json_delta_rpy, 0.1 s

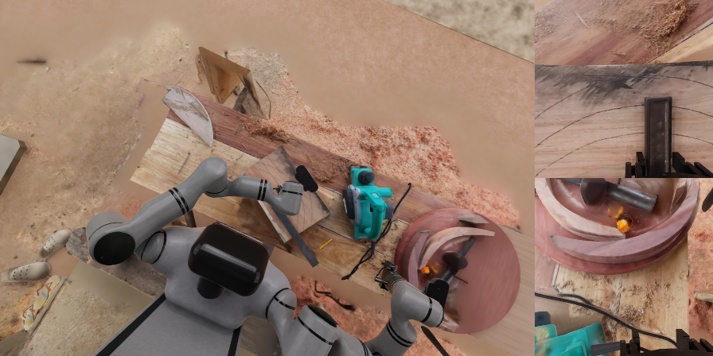R 148 -508 162, 3 -24 -97, -99 -14 0, 49. L 248 -87 55, 0 0 -100, -53 -85 0, 40. Camera 213 -33 1004, 8 4 -100, 42 -91 0

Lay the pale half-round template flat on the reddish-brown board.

{"right": {"grip": 0.78}, "left": {"grip": 0.71}}
